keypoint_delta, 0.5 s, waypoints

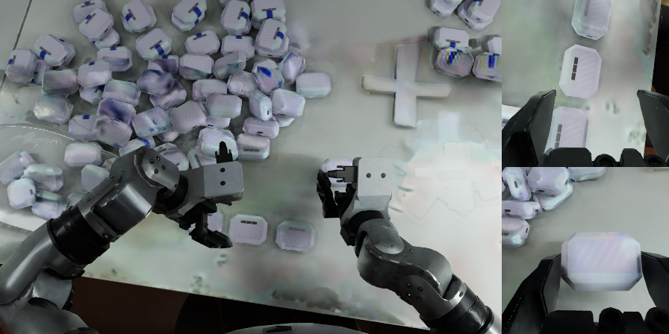R 136 671 189, -14 61 78, 99 15 6, 58. L -35 663 115, 57 79 -23, 2 -29 -96, 62. Camera 732, 0 96 29, 100 0 0

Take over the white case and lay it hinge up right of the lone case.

R546499472463414505376404529 L511519509568364485575433457
